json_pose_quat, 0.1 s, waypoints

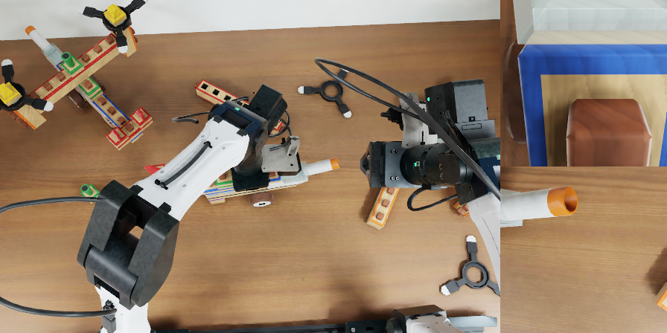R 269 -203 257, 35 21 -91, 2 -98 -21, 75. L 315 15 96, 3 -8 -100, -99 -11 -2, 32. Camera 30 27 893, 36 -1 -93, -5 -100 -1
{"right": {"position": [0.269, -0.203, 0.257], "rotation": [0.107, -0.978, 0.012, -0.179], "gripper": 0.075}, "left": {"position": [0.315, 0.015, 0.096], "rotation": [0.021, 0.743, -0.667, 0.038], "gripper": 0.032}}

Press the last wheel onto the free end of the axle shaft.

{"right": {"rotation": [0.110, -0.978, 0.013, -0.178], "gripper": 0.076}, "left": {"position": [0.313, 0.015, 0.094], "rotation": [0.031, 0.744, -0.666, 0.030], "gripper": 0.055}}
